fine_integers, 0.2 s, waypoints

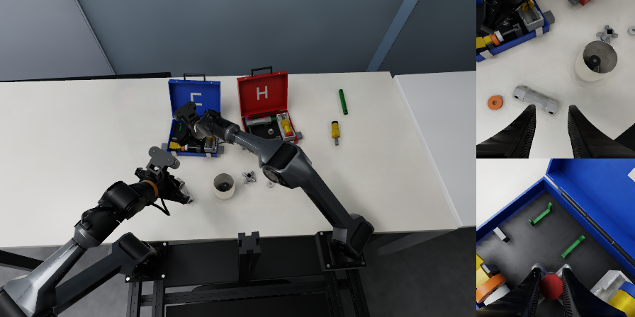R 420 152 44, 39 32 -86, 63 -77 0, 20. L 175 182 175, 44 -35 -83, -57 -82 4, 30. Camera -153 26 922, 47 -3 -88, -5 -100 0
41955,15185,4428,-27078,-9660,-7304,2039,17466,18246,17546,26926,-8322,8100,3020

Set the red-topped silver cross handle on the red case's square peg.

41926,15114,4527,-27143,-9696,-7224,580,17456,18247,17544,26926,-8314,8095,3006
